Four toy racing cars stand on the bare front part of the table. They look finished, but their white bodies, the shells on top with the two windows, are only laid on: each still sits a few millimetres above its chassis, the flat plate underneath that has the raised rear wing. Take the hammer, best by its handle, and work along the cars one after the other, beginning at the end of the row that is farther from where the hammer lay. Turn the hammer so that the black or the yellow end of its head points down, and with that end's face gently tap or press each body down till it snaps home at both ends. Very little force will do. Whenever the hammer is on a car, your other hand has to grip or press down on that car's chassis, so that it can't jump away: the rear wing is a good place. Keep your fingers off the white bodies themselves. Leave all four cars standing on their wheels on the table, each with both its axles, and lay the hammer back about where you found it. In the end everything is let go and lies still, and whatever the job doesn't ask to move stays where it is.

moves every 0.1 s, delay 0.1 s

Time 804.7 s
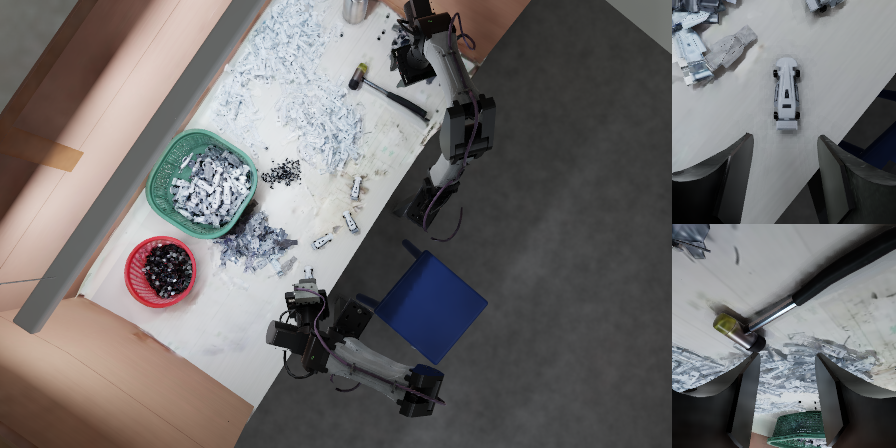C587 R546799358496600496526497403045 L485811214494568573600500508053

R504514481481530500500 L501495504
R502515481481530501500 L501495504
R502515480481530501500 L501495504
R500515483483529501500 L501495503
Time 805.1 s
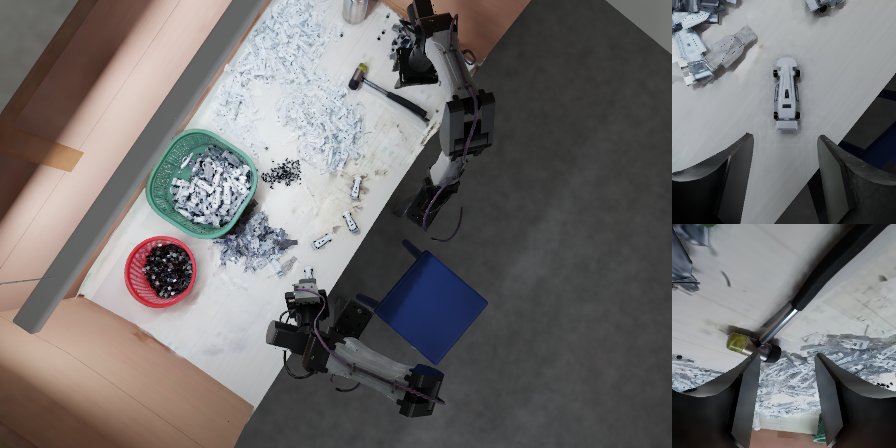C587 R546803358493599490503490401045 L485811214494568573600500508053

R499515488486529502500 L501495503
R499515488487526502500 L501495503
R500516489488523502500 L501495503
R499516487489515501500 L501495503
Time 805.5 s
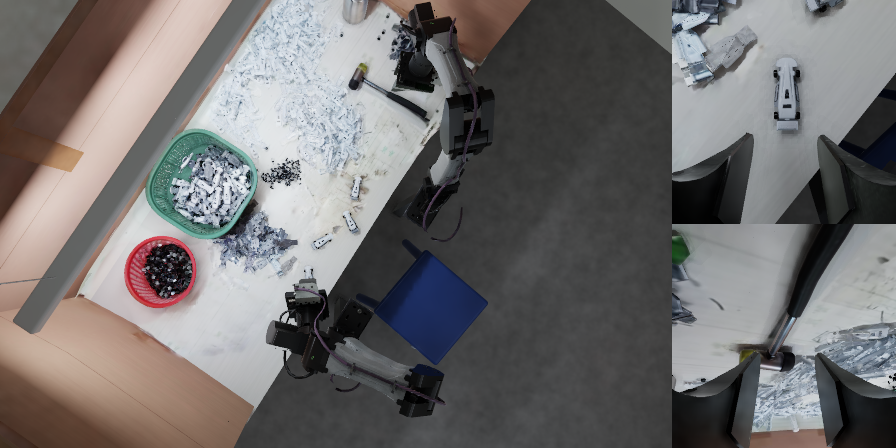C587 R546806357489598485479483404045 L485811214494568573600501508053

R498516484490509501500 L501495503
R498515482491505501500 L502495503
R498513482491502501500 L501496503
R498509484492502501500 L501496502
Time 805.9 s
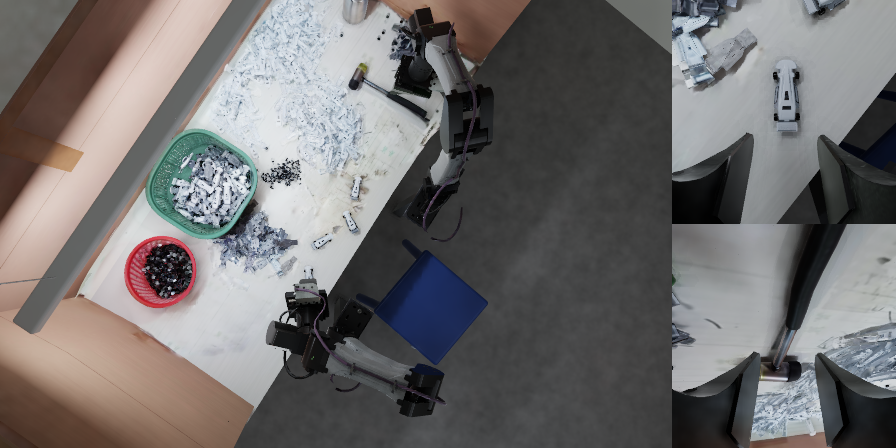C587 R546810356488598483472480406045 L485810214494567574600501507053

R499505489494501500500 L501497502
R499503492495501500500 L501497502
R500502494497500500500 L501497501
R500501495497500500500 L501497501
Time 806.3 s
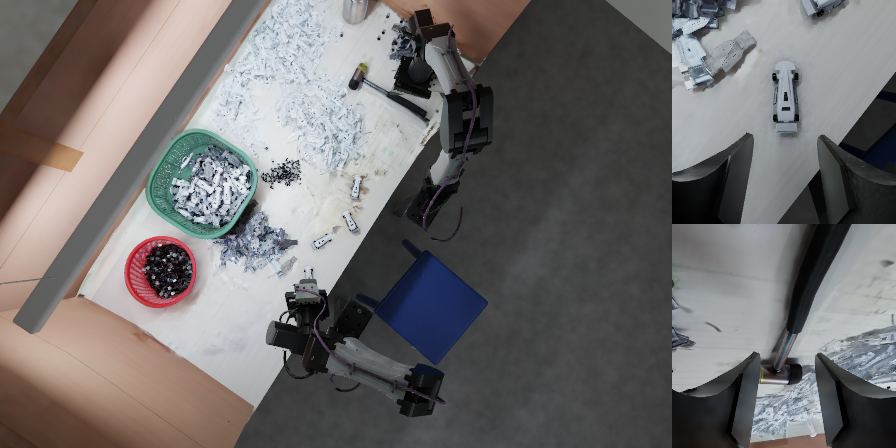C587 R546811356487598484471481406045 L486810215494567574600500507053

R501501493496500499500 L501497501
R501501491495500499500 L501497501
R501501490495500499500 L501497501
R501501490495500499500 L501497501
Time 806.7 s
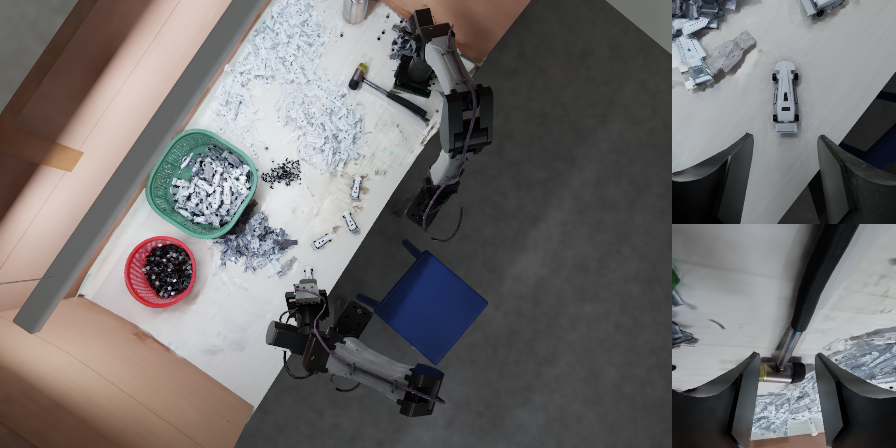C587 R546811357487598485472482406045 L486810215494566574600500507053

R501501490495500499500 L501497501
R501501490495500500500 L500497501
R501501490494500500500 L500498501
R501501489494500500500 L500498501
R501501489494500499500
R501501489494500499500 L500498500
R501501489494500499500
R501501489494500499500
R501501489494500499500
R501501489494500499500
R501501489494500499500
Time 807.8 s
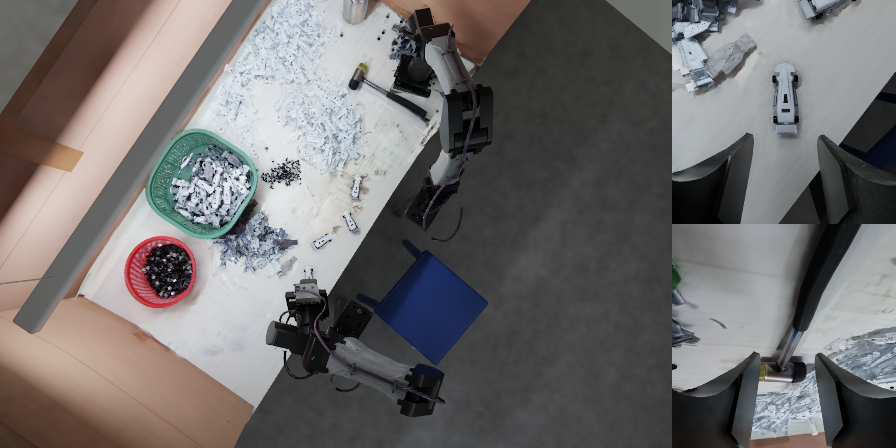C587 R546811357487598486472482406045 L485810215494566575600501507053

R501501489494500499500
R501501489494500499500
R501500490495500499500
R501500492496500500500
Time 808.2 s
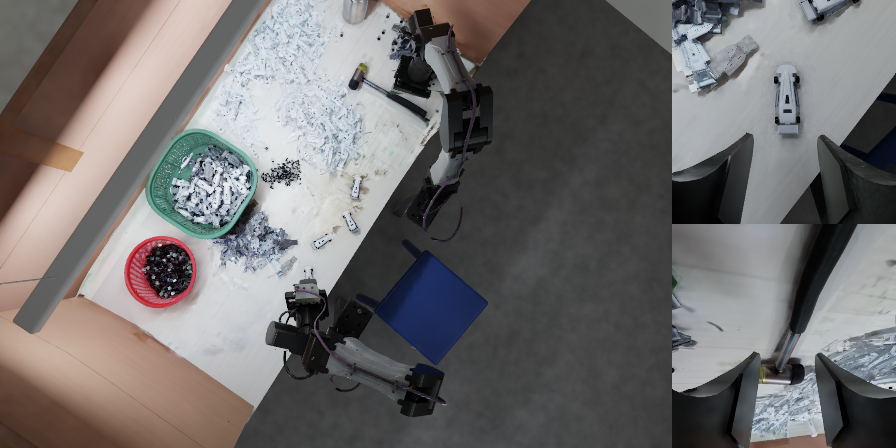C587 R546812356487598483471480406045 L485809215494566575600501507053

R500499495
R500499497
R500499497
R500499498
R500499498
R500499498
R501502497498501500500
R503504496497501500500
R504506495496502499500
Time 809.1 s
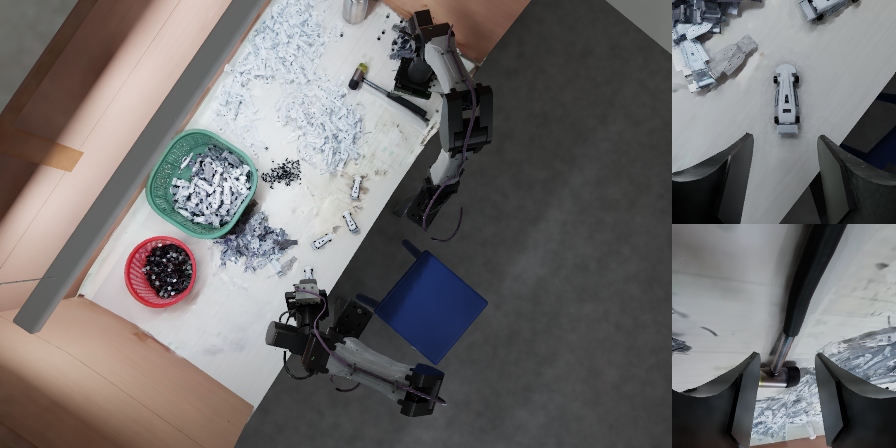C587 R547812355488598482471479407045 L485809215494566575600501507053

R504506495496502499500
R503507494496501499500
R503508494495501499500
R503507494496501499500
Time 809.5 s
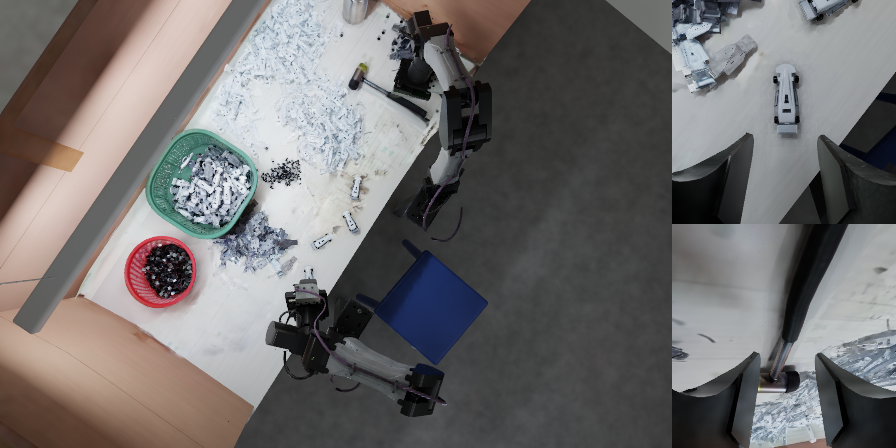C587 R547813354488597479471477407045 L485809215494566575600501507053

R503508493495501499500
R502508492495501499500
R502507493496501499500
R501508492495500499500
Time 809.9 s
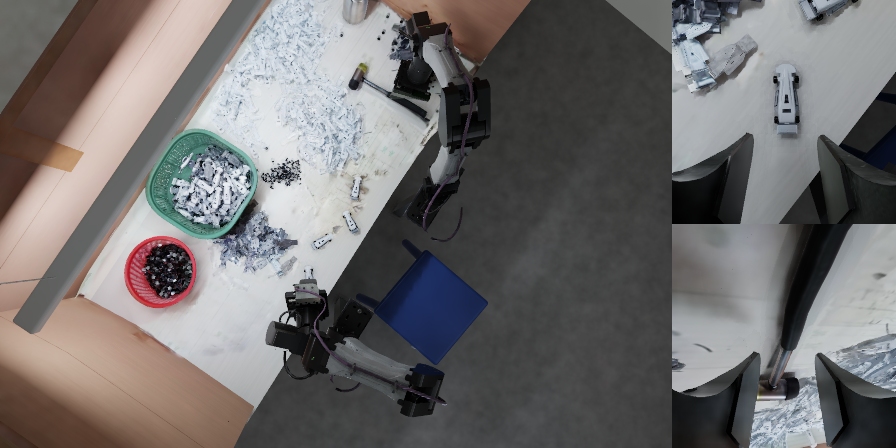C587 R547815354489597477471474408045 L485809215494566575600501507053

R501508492495500499500
R501510491494500499500
R500509491494500499500
R499509492495500499500
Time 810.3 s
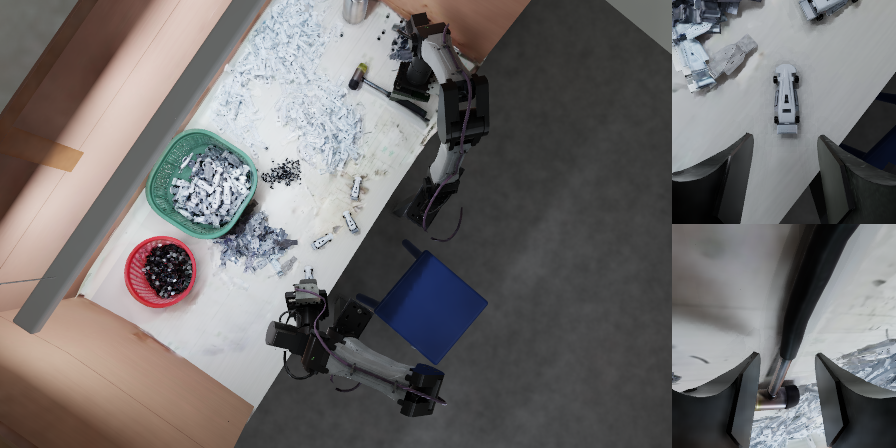C587 R547818353489596473471471409045 L485809215494566575600501507053

R498508492495499499500
R498508493495499499500
R498508494495499499500
R498506497496500499500
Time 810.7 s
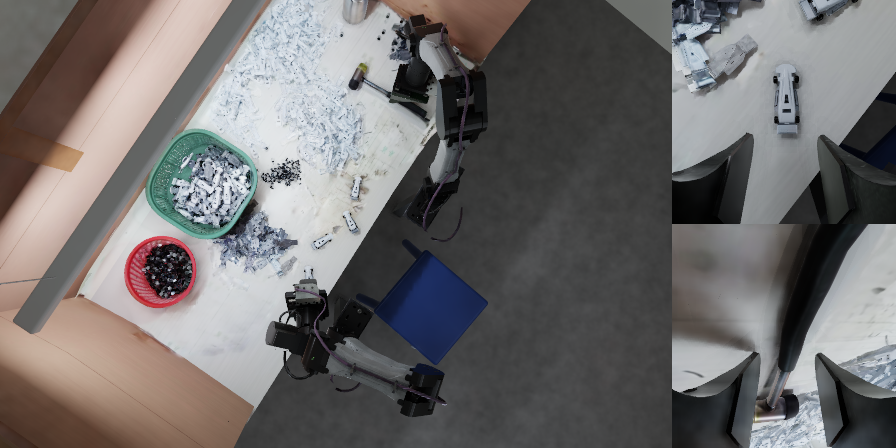C587 R547821352490595469471468410045 L485809215494566575600501507053

R497504501
R497504502
R500500500500500500500
R500500500
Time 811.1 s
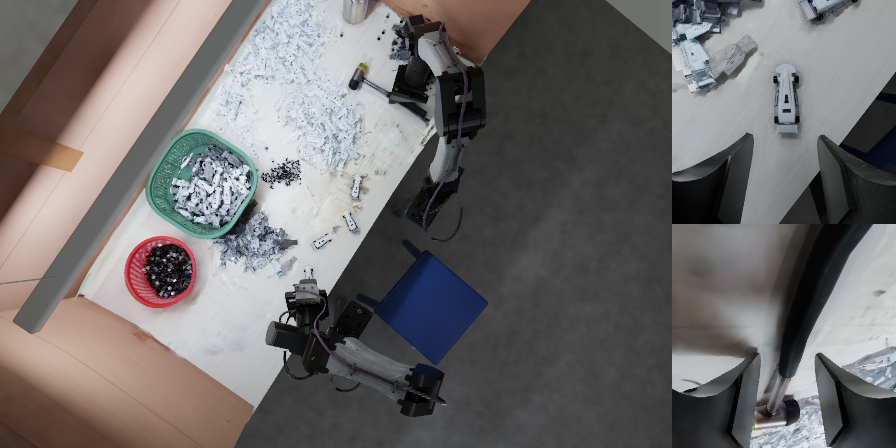C587 R547821352491594468471466410045 L485809215494566575600501507053

hold
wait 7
R501501502500501500479
R503501504500501500479
R505501507500502500487
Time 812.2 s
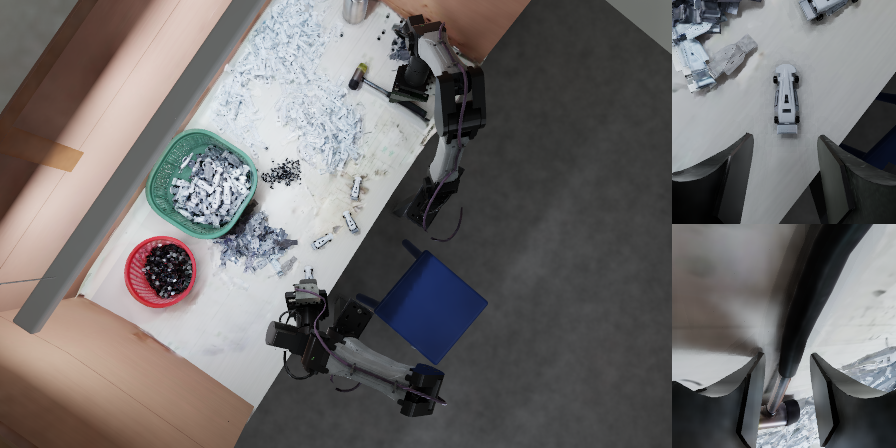C587 R547821352490594467471466411031 L485809215494566575600501507053

R506502511501503500500
R507502514501503500500
R508502516502504500500
R508502517503504500500
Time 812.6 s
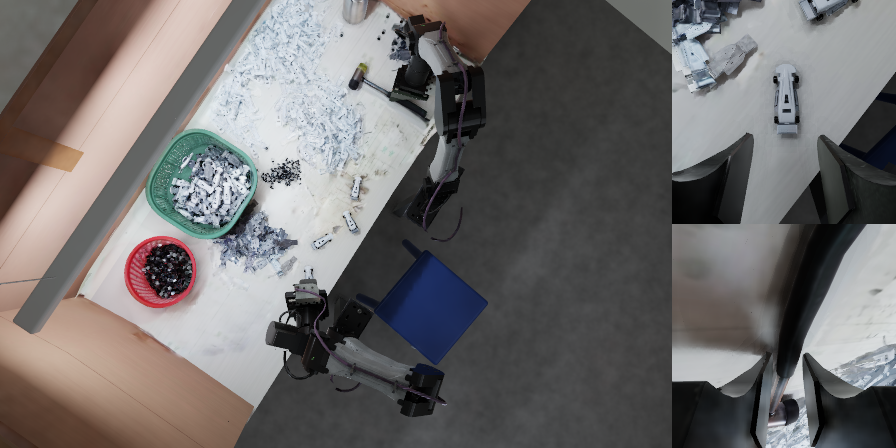C587 R547821352489593466471464411025 L485809215494566575600501507053

R509502519504503499500
R509502520504503499500
R507502518504502498500
R504503516505501498500
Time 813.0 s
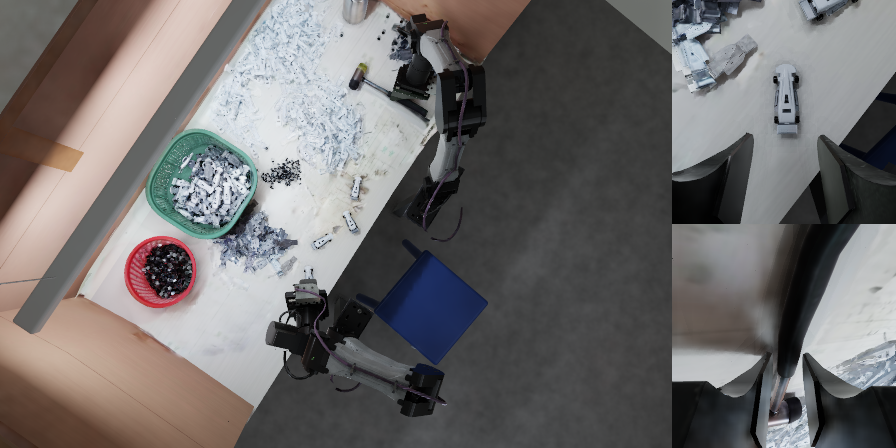C587 R547821352487593465469462413025 L485809215494566575600501507053

R504503515505500498500
R505503515505500498500
R505503516505500498500
R504503515505500498500
R504503515505500498500
R505503515505501498500
R505503515505500498500
R504503515505500498500
R504503515505500498500
R505503515505501498500
R505503515505501498500
R505503515505500498500
R504503515505500498500
R504503515505500498500
R505503515505500498500
R505503515505500498500
R504503515505500498500
R504503515505501498500
R505503515505501498500
R505503515505500498500
R505503515505501498500
R505503515505501498500
R504503515505500498500
R504503515505500498500
R504503515505500498500
R505502519506501498500
R506502522506502498500
R507502525507502499500
R508502527507503499500
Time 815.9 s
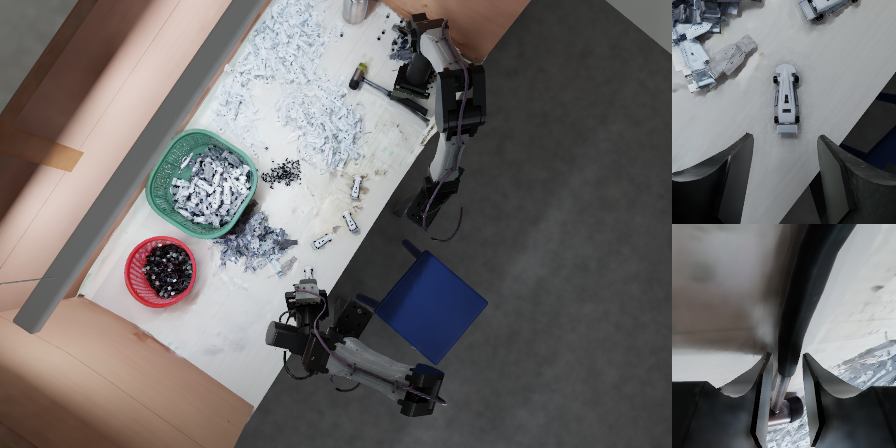C587 R547821353488593464469462413025 L485809215494566575600501507053

R509502528507503499500
R508502527507503499500
R507503524507503499500
R506503521507502498500
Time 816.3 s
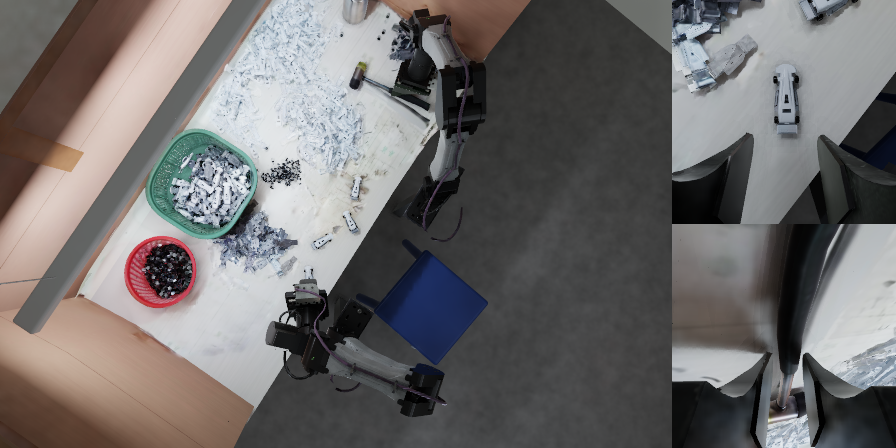C587 R548821355487593465468463413025 L485809215494566575600501507053

R505504516506502498500
R504505513505501498500
R503506510505501498500
R503506509505500498500
R502506506504500498500
R501507503503500498500
R502508502503500498500
R502508503503500498500
R502506503503500498500
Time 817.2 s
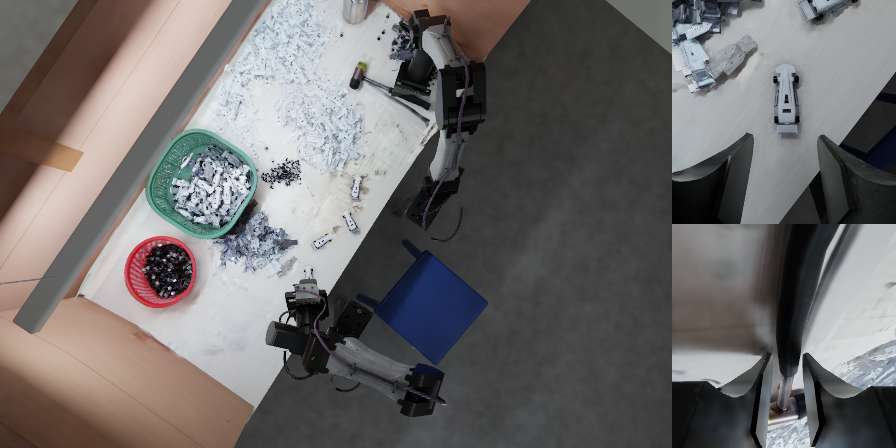C587 R548821355487593465468463413025 L485809215494566575600501507053

R502504504503500498500
R502504504503500498500
R502504504503500498500
R502504504503500498500
R502504504503500498500
R502504504503500498500
R502503505503500499500
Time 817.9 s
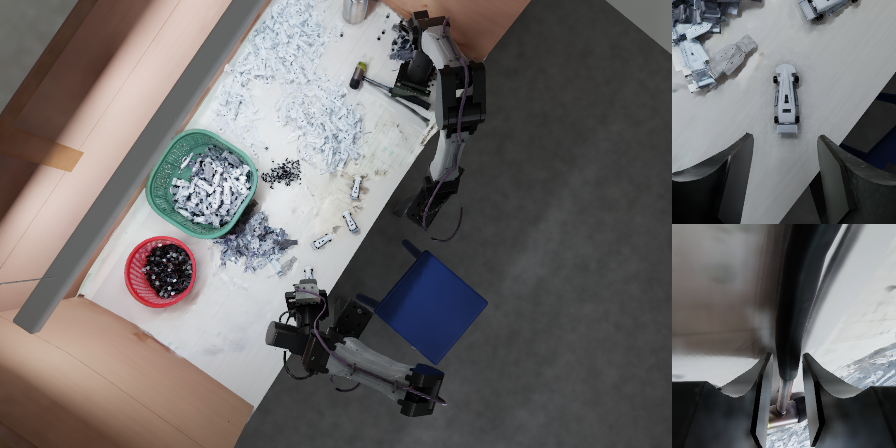C587 R548822355488593465468463413025 L485809215494566575600501507053

R502502505503500499500
R502502505503500499476
R502502505503500499476
R503503506504500499481
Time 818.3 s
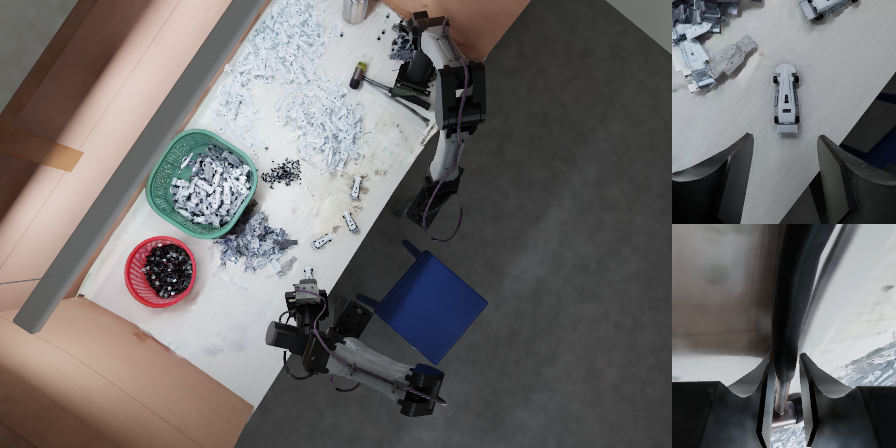C587 R548822354487593464468462413020 L485809215494566575600501507053

R503503507504500499481
R503503507504500499481
R500486500501500500490
R498470493498501502490
R495454489499500503490
R492439484500499504490
R488437480505494509490
R485444476509489514490
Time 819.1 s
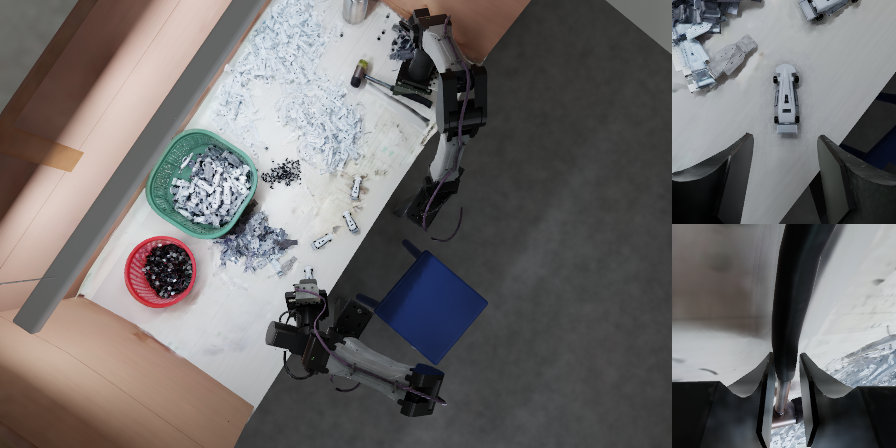C587 R548816354489594468468466412020 L485809215494566575600501507053

R484455472510485517490
R483465468510482519490
R479470470513480521490
R477471474517479522490
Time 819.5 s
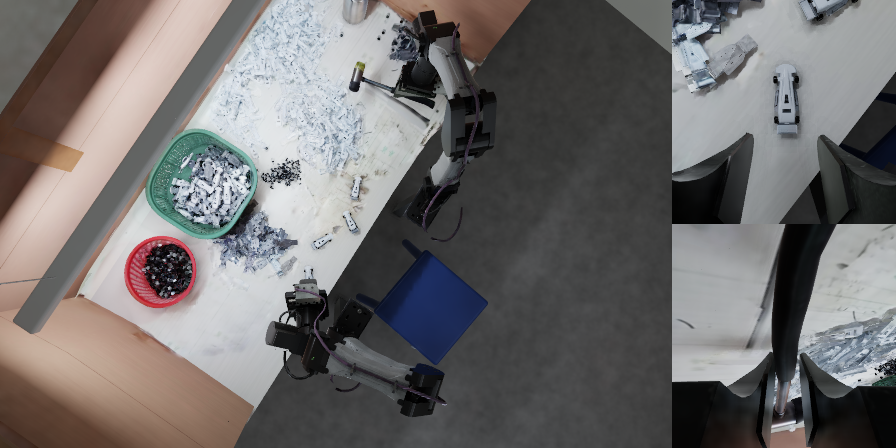C587 R547806349485596477481475405020 L485809215494566575600501507053

R474471475519479523490
R473472477520478523490
R470475477520477524490
R469477477520477524490
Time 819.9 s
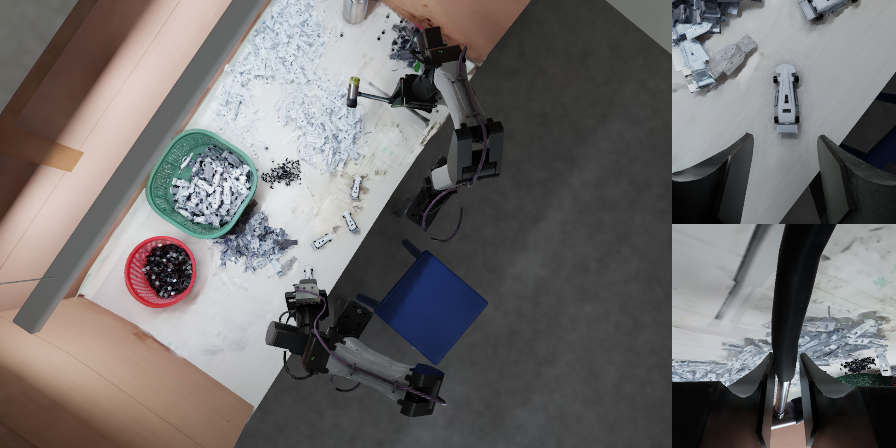C587 R543803340474596491502491400020 L485809215494566575600501507053

R467477477520477524490
R466476478521477524490
R464475479522476525490
R463475479522476525490
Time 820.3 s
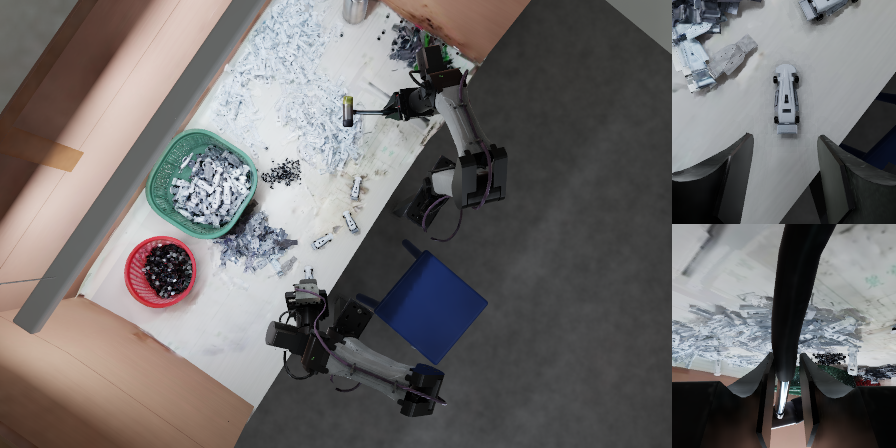C587 R539802333464593500518507402020 L485809215494566575600501507053

R462475479522476525490
R461474479522477525490
R460473479523477525490
R459471479523477526490
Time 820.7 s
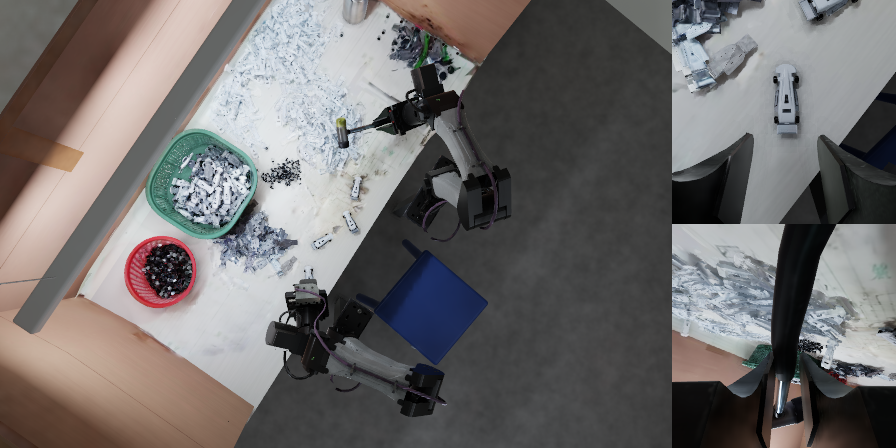C587 R530801325450586508536528411020 L485809215494566575600501507053

R456469478523477526490
R455467477523478527490
R454465477523478527490
R456463478522479528490
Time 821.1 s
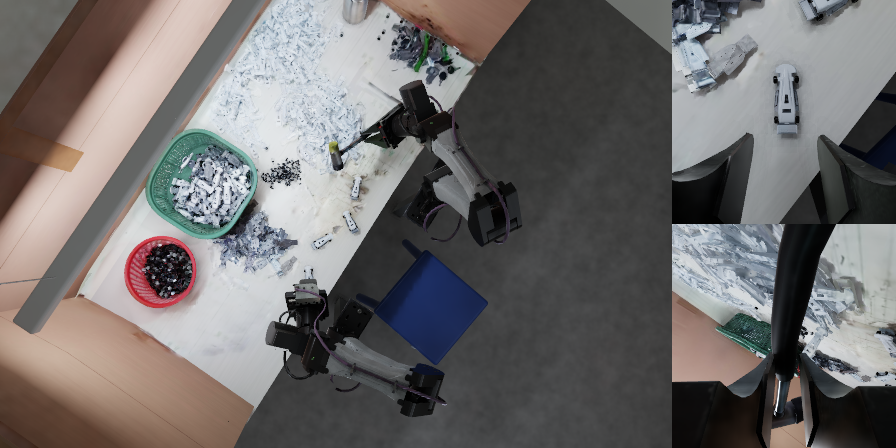C587 R522801318439578511546547424020 L485809215494566575600501507053

R456461481523481527490
R457460482524483526490
R456456480525484527490
R457454480525485528490
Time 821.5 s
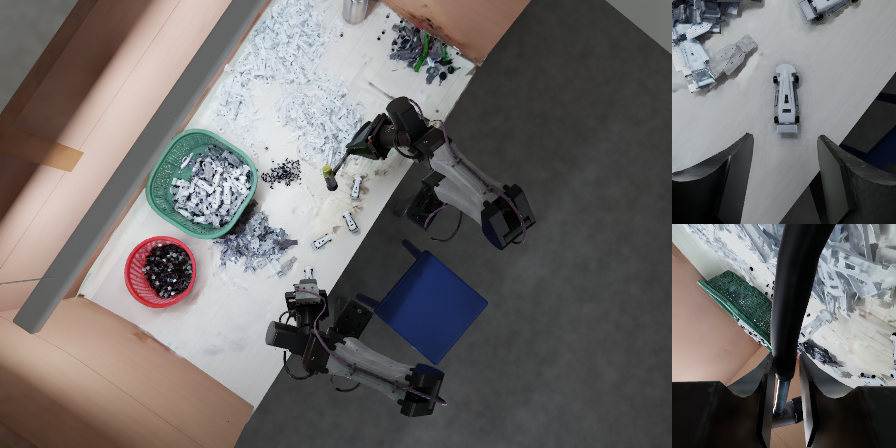C587 R512799309426567511551565443020 L485809215494566575600501507053

R457453478524485529490
R457451477523485529490
R466453487518489525490
R467453486518489525490
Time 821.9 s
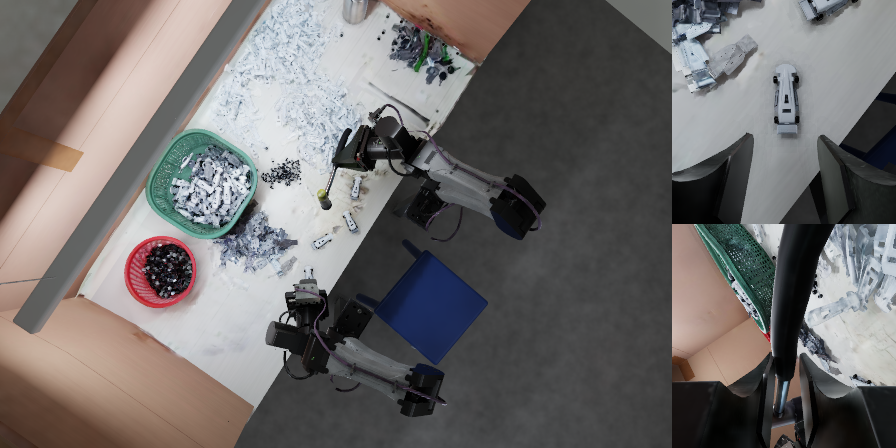C587 R502797300416554508548580464020 L485809215494566575600501507053

R467454481520488526490
R464455470521485527490
R463453465521484529490
R469451475519488528490
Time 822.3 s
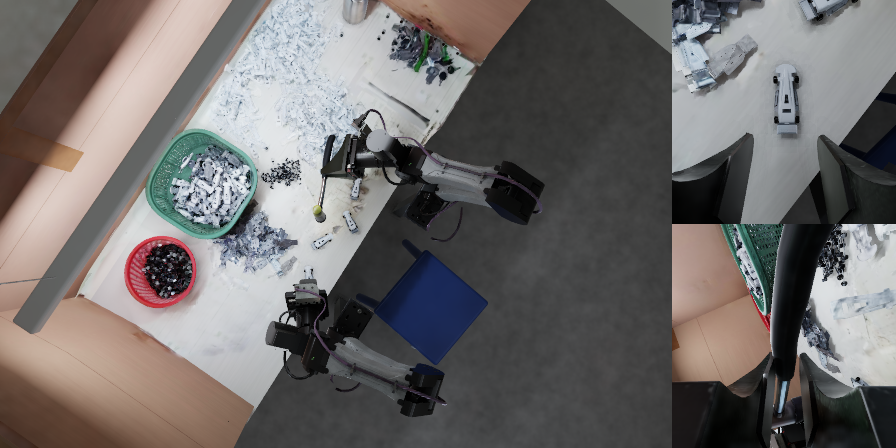C587 R495795292411545503543588479020 L485809215494566575600501507053

R468444478519489530490
R467439477518490531490
R467438476517490530490
R466440471516489530490
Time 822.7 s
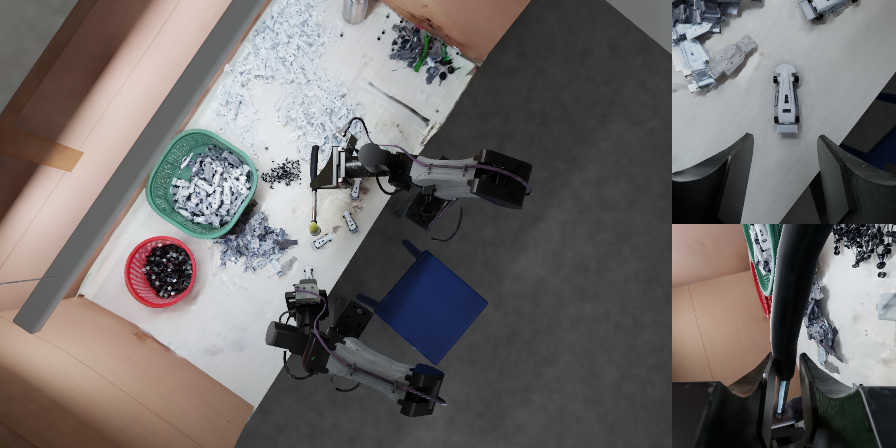C587 R488794283407536497536593495020 L485809215494566575600501507053

R464439469516489531490
R469439477513491529490
R473439481511493529490
R471443478509493528490
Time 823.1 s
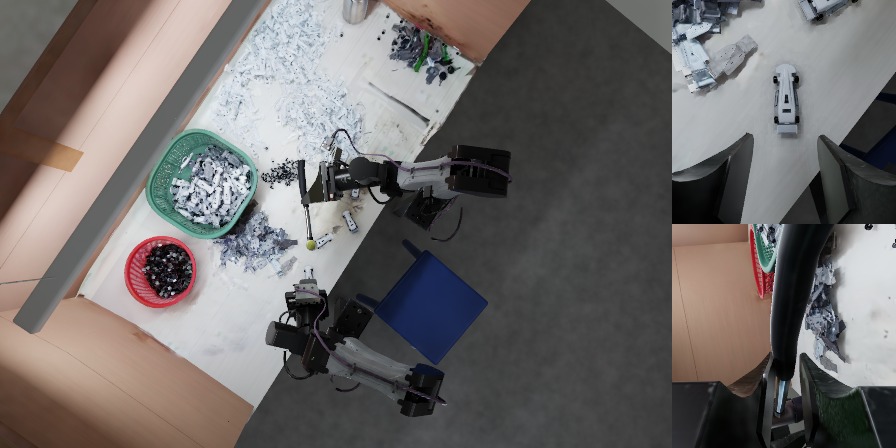C587 R482794274405530490530595507020 L485809215494566575600501507053

R467451469509491526490
R470454470507492524490
R476457475503494522490
R479457480499496520490
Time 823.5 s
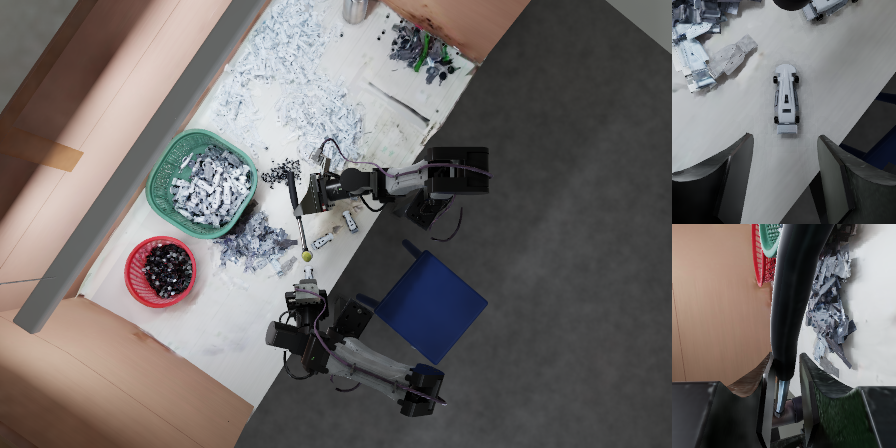C587 R477796266405528484525596515020 L485809215494566575600501507053

R480460480497496519490
R482458484497497518490
R485458489497497517490
R486458494498498517490
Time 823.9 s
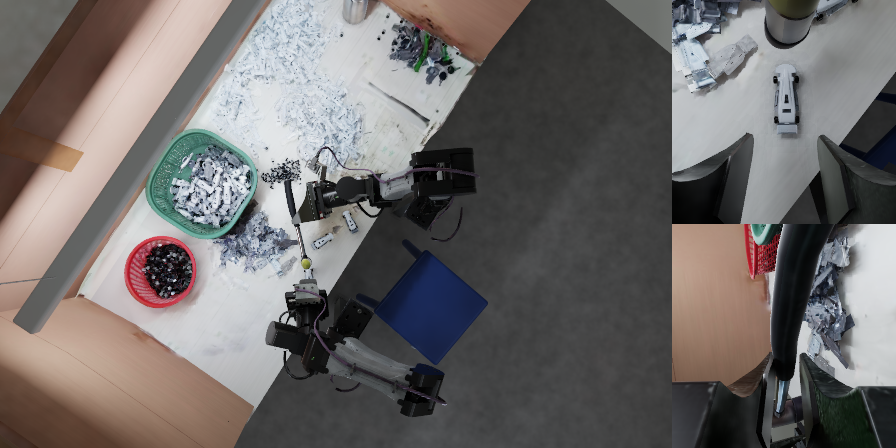C587 R475800261406529482526595517020 L485809215494566575600501507053

R487460495498498516490
R488463495499497515490
R489464494499497514490
R489467494500497513490
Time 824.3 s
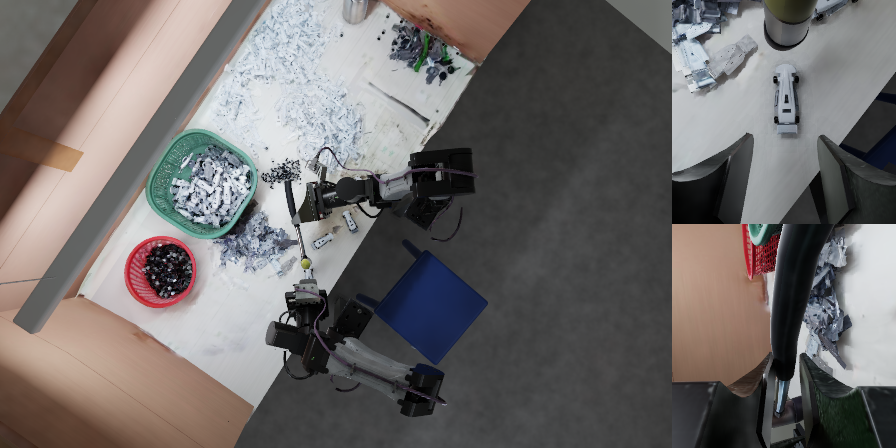C587 R475801262406530483527595517020 L485809215494566575600501507053

R490469494500496512490
R490470494500496512490
R490470494500496512490
R490470494500496512490
R490469494500496512490
R490469494500497513490
R490469494500497513490
R490469494500496513490
R490467494500496513490
R490467494500496513490
R490467494500496513490
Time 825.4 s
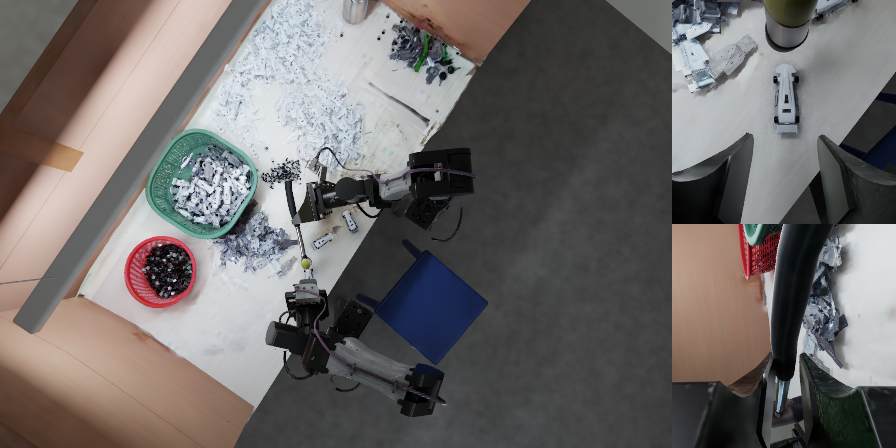C587 R475801262406530483527595517020 L485809215494566575600501507053

R490467494500496513490
R490466494500497513490
R490466494500497513490
R490467495500497513490
R490467495500497513490
R490467495500497513490
R489467495499497513490
R490467495499497513490
R490467495499497513490
R490467495499497513490
R489467495499497513490
R490467495499497513490
R491468495499497513490
R492471495499497512490
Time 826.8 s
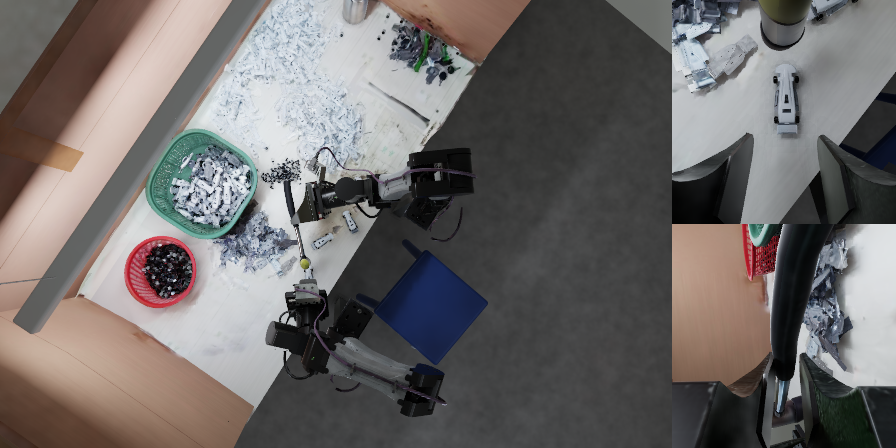C587 R475800262406529483526595517020 L485809215494566575600501507053

R493472495499497511490
R493473495500497511490
R493473495500497511490
R493473495499497511490
R486470488500494512490 L501503501
R479467481500490514490 L500506501500499500500
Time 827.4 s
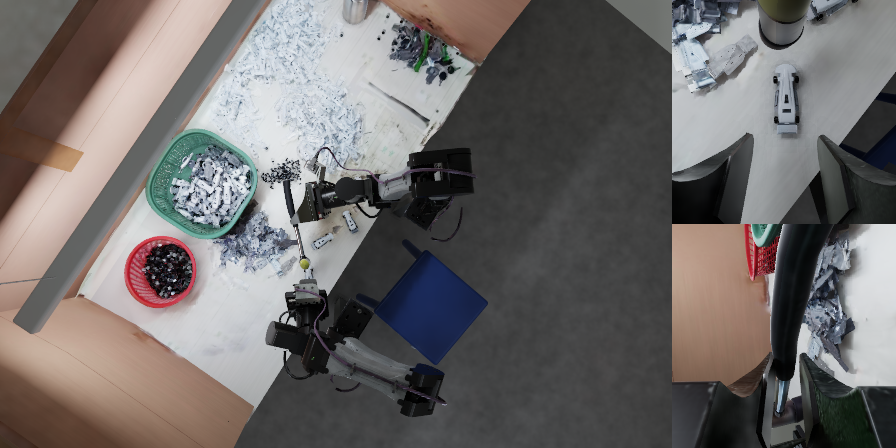C587 R474800261406528483525595517020 L485809215494566575600501507053

R474469479500489514490 L501511501
R475474478500489514490 L501516501499497500500
R479479481500491512490 L500518502
R481481484500492512490 L497517502
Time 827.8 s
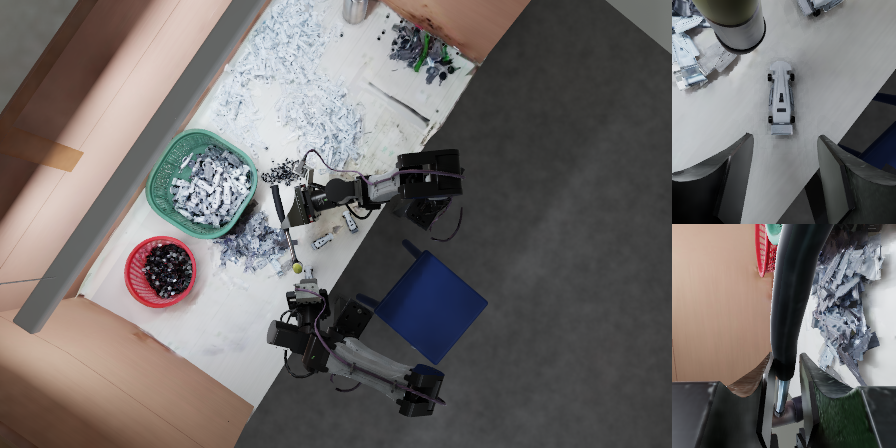C587 R467798258406525477520596519020 L487813215496566575600498507053

R488485489500495509490 L494513501499497503500
R494487493500497507490 L493510500499498503500
R498489496500498506490 L493508500499498503500
R499491497500498505490 L494507499499498503500
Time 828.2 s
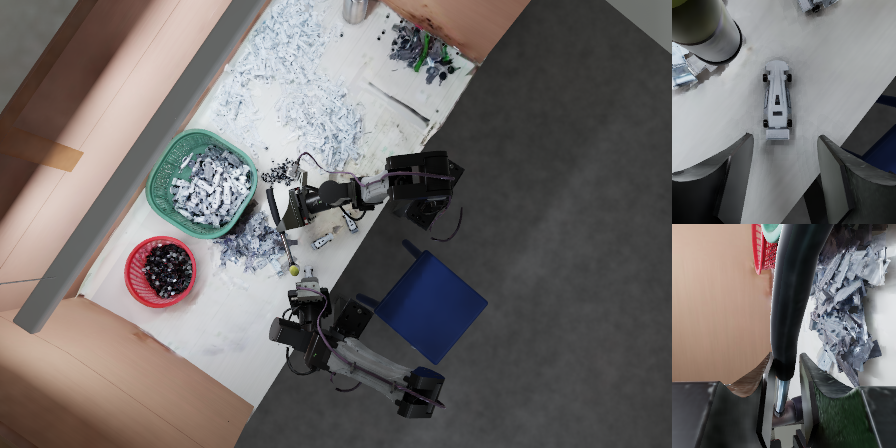C587 R465800256406525475520596520020 L487815216495566575600499508053

R500494498500499504490 L496508499
R501496498500499503490 L496508498
R501499499501500502490 L496507498
R502501500 L496507499
